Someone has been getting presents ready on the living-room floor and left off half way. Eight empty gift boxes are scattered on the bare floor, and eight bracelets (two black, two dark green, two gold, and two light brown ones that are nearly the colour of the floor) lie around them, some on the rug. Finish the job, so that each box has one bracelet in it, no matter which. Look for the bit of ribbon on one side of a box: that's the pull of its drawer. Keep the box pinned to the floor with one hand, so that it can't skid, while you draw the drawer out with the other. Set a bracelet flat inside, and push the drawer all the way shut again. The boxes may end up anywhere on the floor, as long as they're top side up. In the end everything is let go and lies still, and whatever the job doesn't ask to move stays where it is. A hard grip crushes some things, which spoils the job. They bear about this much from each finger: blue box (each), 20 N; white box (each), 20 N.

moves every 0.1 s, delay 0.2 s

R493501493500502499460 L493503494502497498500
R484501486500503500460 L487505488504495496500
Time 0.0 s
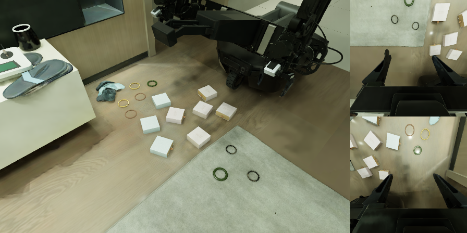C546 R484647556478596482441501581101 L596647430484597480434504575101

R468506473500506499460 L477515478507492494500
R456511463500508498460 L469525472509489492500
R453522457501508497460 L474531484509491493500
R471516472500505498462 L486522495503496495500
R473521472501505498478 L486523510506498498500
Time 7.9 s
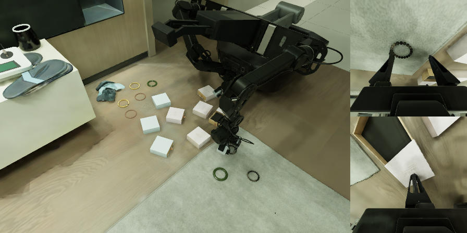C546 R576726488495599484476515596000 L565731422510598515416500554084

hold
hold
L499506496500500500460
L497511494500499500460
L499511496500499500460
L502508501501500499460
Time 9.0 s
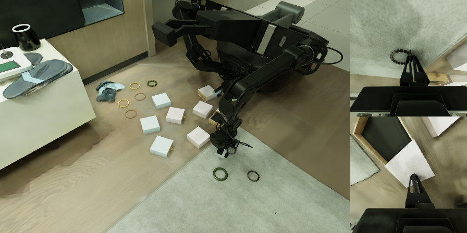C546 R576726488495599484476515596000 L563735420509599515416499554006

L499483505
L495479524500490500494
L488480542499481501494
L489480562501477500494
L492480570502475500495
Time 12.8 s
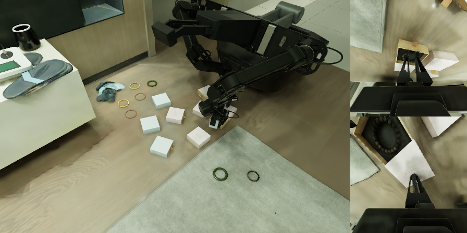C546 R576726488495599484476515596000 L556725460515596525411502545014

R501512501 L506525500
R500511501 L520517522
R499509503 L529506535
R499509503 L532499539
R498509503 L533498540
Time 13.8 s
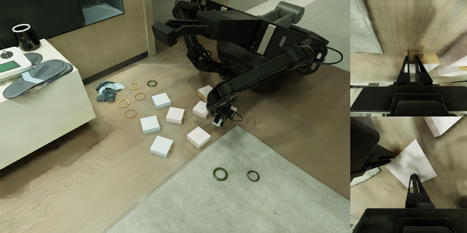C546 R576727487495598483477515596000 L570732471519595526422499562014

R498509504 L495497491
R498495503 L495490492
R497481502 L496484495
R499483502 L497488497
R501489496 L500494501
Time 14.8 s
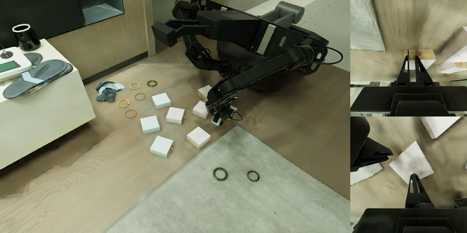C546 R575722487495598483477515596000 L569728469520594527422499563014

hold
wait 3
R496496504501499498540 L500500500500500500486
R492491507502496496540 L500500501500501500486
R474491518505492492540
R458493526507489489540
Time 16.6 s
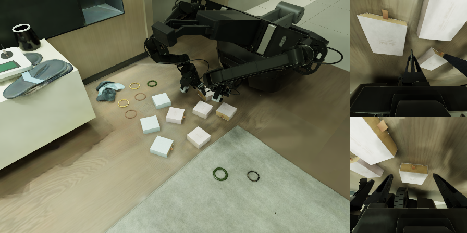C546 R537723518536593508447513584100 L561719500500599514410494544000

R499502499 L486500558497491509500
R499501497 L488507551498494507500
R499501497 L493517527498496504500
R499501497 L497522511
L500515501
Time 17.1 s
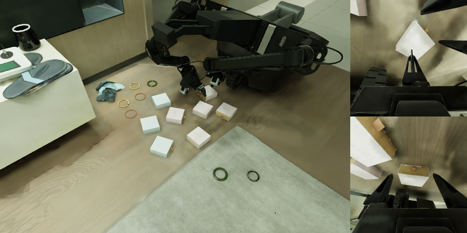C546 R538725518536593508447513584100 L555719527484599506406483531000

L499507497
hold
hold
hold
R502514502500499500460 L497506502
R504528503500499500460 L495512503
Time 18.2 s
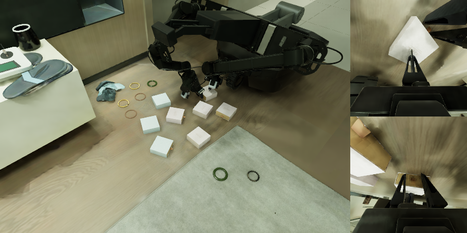C546 R539734519536593508447514583029 L552727529482598505406482529000

R500499501 L502506499
R494499496 L503506498
R488499493 L503506498
R477499486 L503506498
R470499481 L503506498
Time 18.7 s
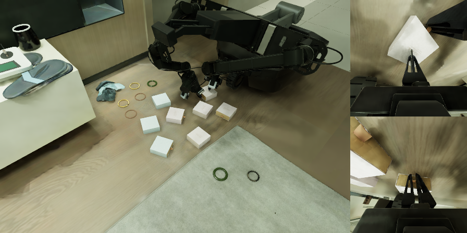C546 R538734518537593508447514583010 L552727530482598506406481529000

R467499478 L503506497
R467499478 L504506497
R473500482 L504506497
R480500486 L504506497
R493499494 L503500497
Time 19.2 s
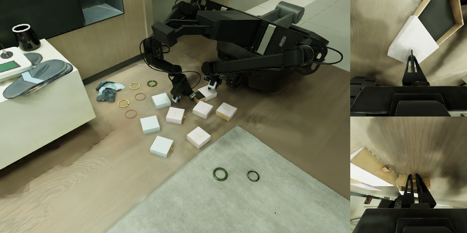C546 R525734510537593509446513583010 L552727530482598506406481529000

R502499499 L501494497
R505499501 L501495497
R503499500 L501496498
R502499499 L499498499
R503499500 L499498499
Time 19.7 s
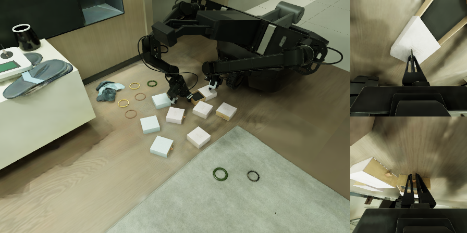C546 R521734508536593508447514584010 L553727529483598506406482530000

R502499499 L498498500
R502499499 L498498500
R503499499 L499498500
R502499499 L499498500
hold
hold
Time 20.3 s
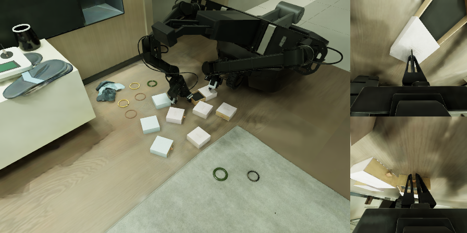C546 R522734508536593508447514584010 L553727529483598505406482530000

hold
hold
R497491500500500500540
R494482499500500500540
R478483508501503501540
R463488518501506501540
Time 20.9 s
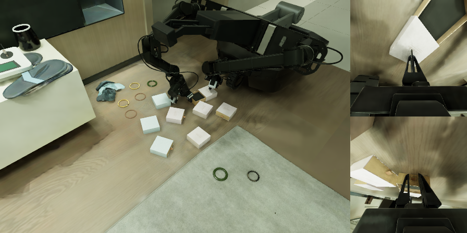C546 R522732508537593508447514584032 L553726529483598505406482531000

R449494533503508502529
R441497540505509503513
R440497542505509503500
R441497541505508503500
R441497541505508503500
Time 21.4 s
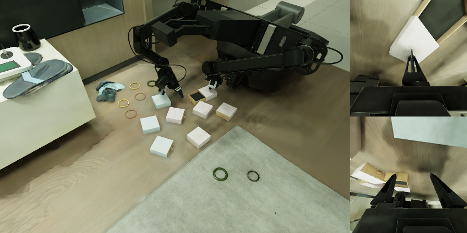C546 R506727517537593507456511589084 L553726529483598505406482531000

R440497540504509503500
R439497540504509504500
R438497540505509504500
R445504535504507503500
R451511532503506503500
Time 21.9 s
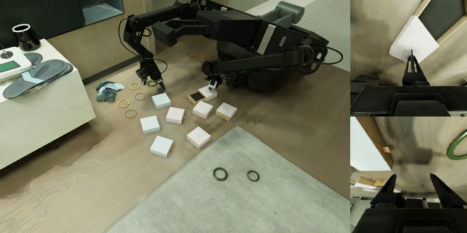C546 R477726538537593507472504596084 L553726529483598505406482531000

R472518519502503502500
R488522510
R497514501
R498505500
R497500499
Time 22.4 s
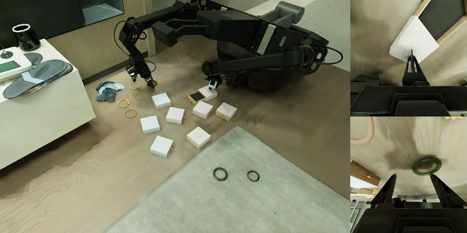C546 R462732549535593508479500598084 L553726529483598505406482531000

R497500499
R497500499
R497500499
R497500499
R498500499
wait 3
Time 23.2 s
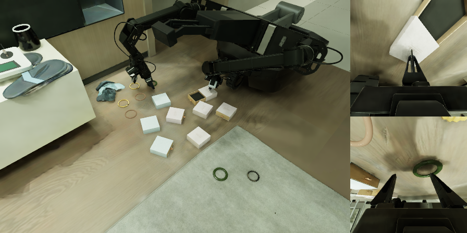C546 R462732548535593508478500598084 L553726529483598505406482531000

R496506502500500500460
R493512503500500500460
R496512502500500500460
R500508502501500500460
R501505501500500500462
R500503500500501500479
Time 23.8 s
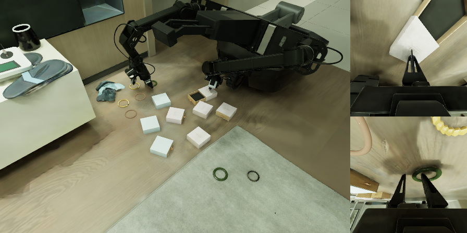C546 R460736548534594508478500597029 L553726529483598505406482531000

R501502501500501500487
R501501501500501500487
R501493500500500500487
R501485499
R518482490500503501490
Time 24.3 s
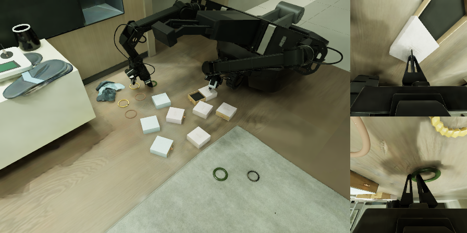C546 R460736549534594508478500598013 L553726529483598505406482531000

R533484481499506501490
R553485473498508499490
R559486471499509499490
R563485470499509498490
R562485469498509499490
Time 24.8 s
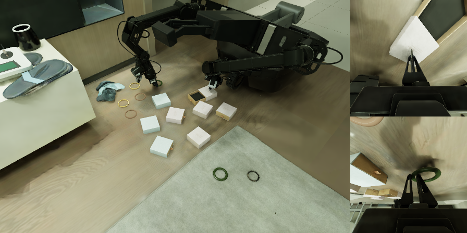C546 R472729541531595505488499599013 L553726529483598505406482531000

R562485469498509499490
R563485469498509498490
R563486470499509498490
R562485470499508498490
R561485469498508498490
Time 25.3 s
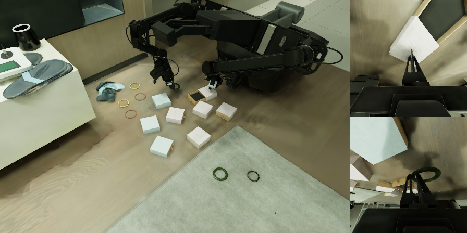C546 R500723525530596497506501600013 L553726529483598505406482531000

R560486468497509498490
R553495473498506498490
R547503477498504498490
R526513486
R511518495500500499490
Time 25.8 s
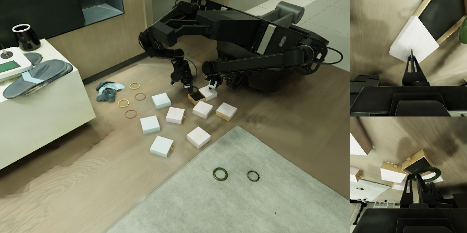C546 R524718511530595492519502598013 L553726529483598505406482531000

R501513501
R498506501
R500501501
hold
R498503501
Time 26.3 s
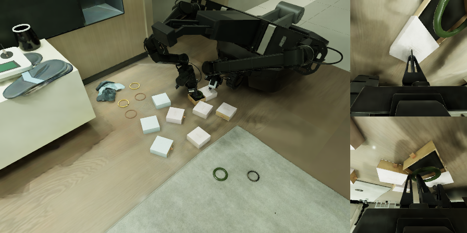C546 R531724508530595491522503598013 L553726529483598505406482531000

R498507502500500499490
R498511502
R499514502
R501513502
R502511502
R502506502
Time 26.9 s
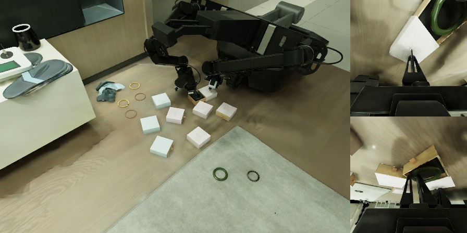C546 R530728508531595490522503598013 L553726529483598505406482531000

R501502501
hold
hold
R500500501500500500514
R500499501500500500506
R500489500
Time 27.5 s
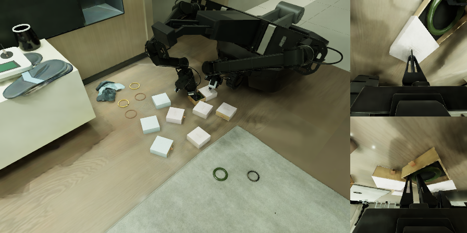C546 R531730508531595491522503598014 L553726529483598505406482531000

R500479500 L500501500
R492480500498487500500
R486487501497474499500
R478496503496466499500
R472502503495461499500
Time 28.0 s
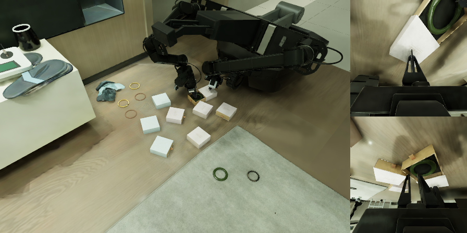C546 R530724509532594494507504600018 L553726529483598505406482531000

R470507503495464498500
R471510502496469497500
R486519505498484499500 L501506500
R502526507 L502511500
R525517518 L501509500
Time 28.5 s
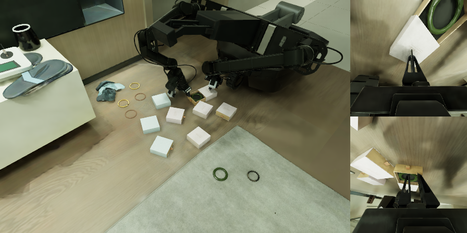C546 R518726512536593507448514584018 L553727529483598505406482530000

R537505526 L503506500
R542498528 L503506499
R544497528502499498500 L503506499
R538497524502499497500 L503506499
R531497520 L503506499
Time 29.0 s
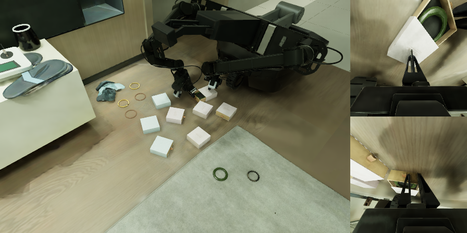C546 R527733518534594506448514584018 L552727529482598505406481529000

R517497511 L503506499
R509497505 L503506499
R498497499 L503506499
R491496494500499499500 L503506499
R492489495 L502492498
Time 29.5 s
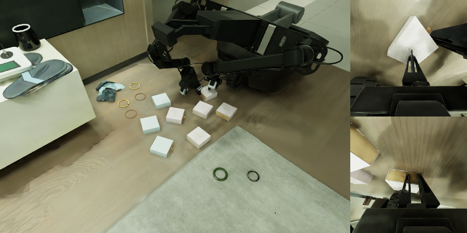C546 R537732525535593507448514584018 L552727529482598505406481529000

R494484495 L501479498
R498487499 L501482499
R502493499 L496489501
R501498500
R501498500
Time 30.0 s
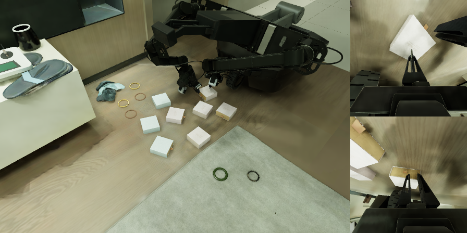C546 R535728523537593507447514583018 L553722530483598506407482531000

R502498500
R501498500
hold
hold
hold
hold
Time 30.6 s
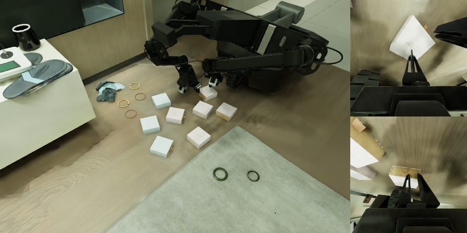C546 R535728523537593508447514583018 L553722529483598506407482531000

hold
R500496498501506501540 L498495493501496500500
R499491496502513502540 L496490485501492500500
R496487485503524502540 L490490462502485499500
R492485475504534503540 L487491444504480499500
R489489467503538503535 L483493430504478499500
R489492465502538501519 L484493429504477498500
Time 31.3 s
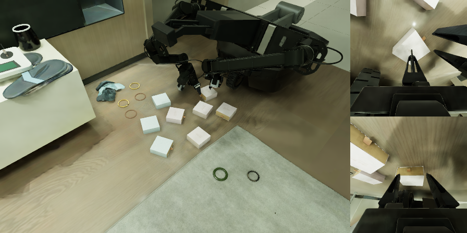C546 R534725521536593504465509593065 L552719523483598506403483518000

R489495465502538499505 L487498437503481498500
R488496462501539498500 L488504443502485499500
R489503464501531498500 L494514467501493499500
R490510469501523498500 L500521487
R494516480500512499500 L502515501
